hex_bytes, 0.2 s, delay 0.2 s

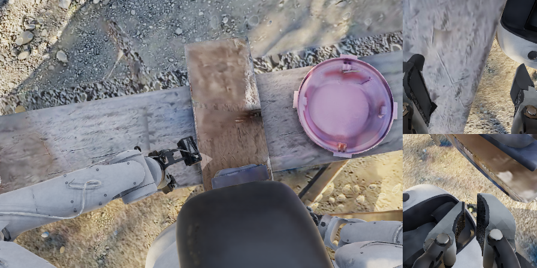R 201 1192 -18, -80 48 35, 46 13 88, 10. L -85 1108 78, 25 96 12, 42 1 -91, 75. Camera 1247, 0 99 16, 100 0 0

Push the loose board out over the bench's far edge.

82A7B488B83180D6F4E9D6EF7567A38148517BB5E9
